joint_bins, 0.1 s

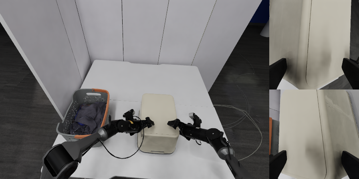R joints -1 81 -52 55 41 -18, 354 -195 227, 53 55 -65, -10 -72 -69, 100. L joints -35 99 -69 -41 23 -19, 350 -23 219, 43 -62 -66, 6 -71 71, 100. Camera -66 24 938, 70 3 -71, 8 -100 3

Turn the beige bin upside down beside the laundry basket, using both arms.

128 129 128 128 128 128 254 128 129 128 126 128 130 255
